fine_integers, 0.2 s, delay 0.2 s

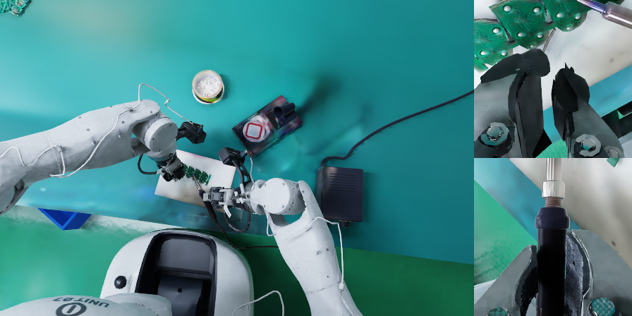R 314 -110 54, -5 77 -64, 7 -64 -77, 14. L 361 -13 30, -32 -12 -94, -53 -80 28, 2. Camera 275 -190 945, 17 2 -99, 12 -99 0
31368,-10972,5419,-22654,-1072,148,1398,36116,-1349,2979,27604,-8790,-4015,181

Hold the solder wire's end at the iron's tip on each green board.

30934,-10683,6455,-22670,-1045,165,0,34946,-380,2361,28689,-10242,1138,1298
